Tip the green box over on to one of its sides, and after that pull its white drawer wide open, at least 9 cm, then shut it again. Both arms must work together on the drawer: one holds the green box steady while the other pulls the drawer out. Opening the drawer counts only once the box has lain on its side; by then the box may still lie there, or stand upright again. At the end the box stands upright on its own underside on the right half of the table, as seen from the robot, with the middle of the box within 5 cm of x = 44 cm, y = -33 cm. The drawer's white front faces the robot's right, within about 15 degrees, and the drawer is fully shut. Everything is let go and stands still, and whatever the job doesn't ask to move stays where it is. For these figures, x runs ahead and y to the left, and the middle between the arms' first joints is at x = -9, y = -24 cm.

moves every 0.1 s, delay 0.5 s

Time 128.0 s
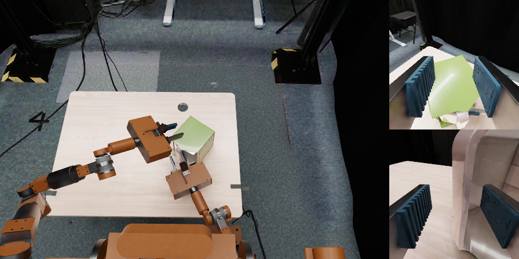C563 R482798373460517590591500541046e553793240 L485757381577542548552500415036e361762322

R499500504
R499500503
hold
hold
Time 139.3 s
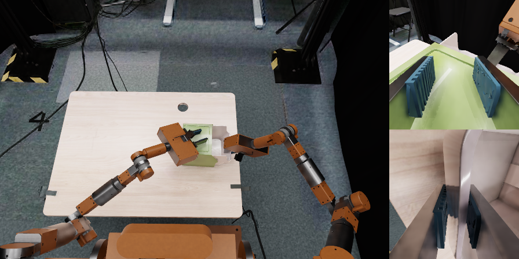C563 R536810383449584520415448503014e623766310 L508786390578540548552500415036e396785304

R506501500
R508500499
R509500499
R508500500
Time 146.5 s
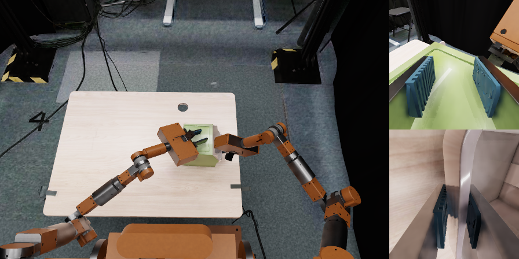C563 R525810383449584520415448502014e616767314 L508786390578540548552499415036e396785304

R499500500
R501499499 L500502499
R501498499 L500502499
hold
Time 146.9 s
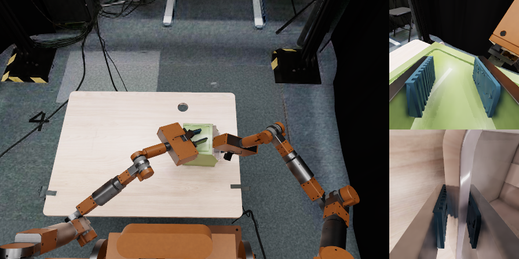C563 R524810384450584521415448502014e615767315 L508786390578540548553500415036e396785304

R500500500500500500526
R500500500500500500526 L499502500
R500500500500500500519
R500500500500500500507
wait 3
R506489498 L492493495
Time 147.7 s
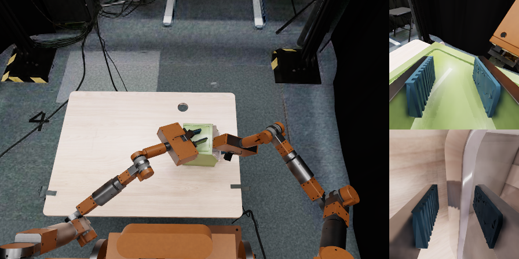C563 R524811383450584520414448503035e615767315 L508786390578540548553500415036e396785304

R512479495 L485484490
R520467493 L477472485
R525459492 L470463482
R526458493 L469462482
R524460493e513491499 L470463482
R514478497e504498498 L483480490
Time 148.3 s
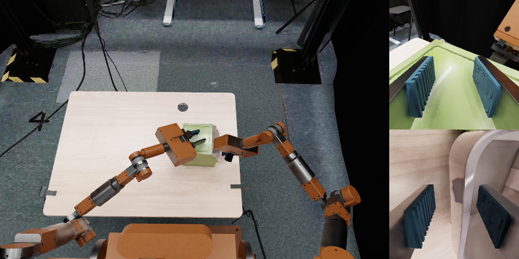C563 R526809382450585519414449503039e617766315 L505785388577541548552500415036e394785304

R502495500 L496495499
hold
hold
hold
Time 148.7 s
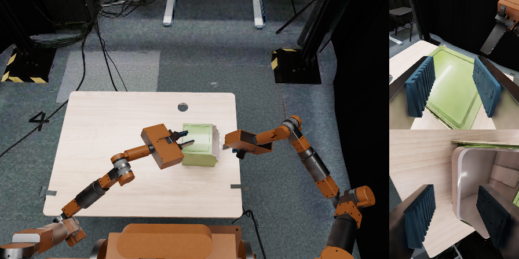C563 R536792378450585519414449503039e624761315 L493771380578542547552499415036e385784304

hold
hold
hold
hold
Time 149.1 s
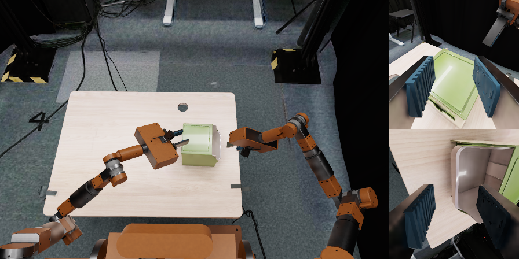C563 R538787378450584520414449502039e625760315 L490767379578541548552500415036e382783305

hold
hold
hold
hold
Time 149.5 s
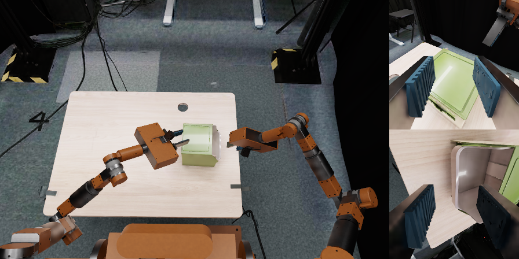C563 R538787378450584520414449502039e625760315 L490767379578541548552500415036e382783305

hold
hold
hold
hold
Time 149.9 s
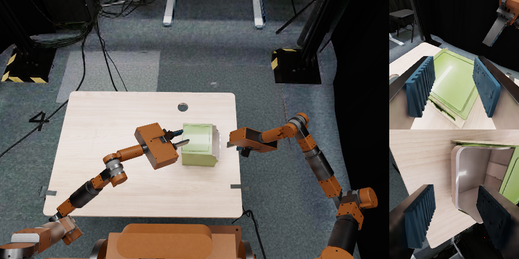C563 R538787378450584520414449502039e625760315 L490767379578541548552500415036e382783305

done
